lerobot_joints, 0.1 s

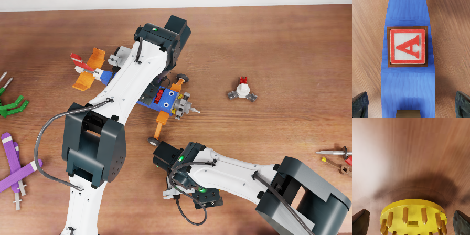R joints 54 104 56 -54 10 -40, 166 -66 24, 3 -26 -97, 99 10 0, 77. L joints -27 130 117 -78 -22 -94, 421 105 116, 15 34 -93, 92 -40 1, 81. Camera 24 20 904, 36 0 -93, -3 -100 -1
{"right_j1.pos": 54.2, "right_j2.pos": 103.9, "right_j3.pos": 56.1, "right_j4.pos": -53.9, "right_j5.pos": 10.3, "right_j6.pos": -40.4, "right_grip.pos": 82, "left_j1.pos": -27.1, "left_j2.pos": 130.2, "left_j3.pos": 117.2, "left_j4.pos": -77.6, "left_j5.pos": -22.1, "left_j6.pos": -93.7, "left_grip.pos": 86}

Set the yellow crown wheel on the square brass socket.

{"right_j1.pos": 53.9, "right_j2.pos": 103.9, "right_j3.pos": 56.1, "right_j4.pos": -53.9, "right_j5.pos": 10.3, "right_j6.pos": -40.1, "right_grip.pos": 78, "left_j1.pos": -27.1, "left_j2.pos": 130.2, "left_j3.pos": 117.2, "left_j4.pos": -77.6, "left_j5.pos": -22.1, "left_j6.pos": -93.7, "left_grip.pos": 87}
